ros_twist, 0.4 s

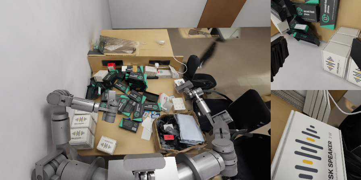R 871 -532 139, 88 -1 -47, 23 -86 45, 96. L 472 211 449, 52 23 -82, -86 12 -50, 65. Camera -97 36 1415, 57 -3 -82, -6 -100 0

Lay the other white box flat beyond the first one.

right_twist: {linear: {x: -0.106, y: -0.127, z: 0.025}, angular: {x: -1.11, y: -0.37, z: 0.86}}
right_gripper: {position: 0.096}
left_twist: {linear: {x: 0.000, y: 0.000, z: 0.000}, angular: {x: 0.00, y: 0.00, z: 0.00}}
left_gripper: {position: 0.064}
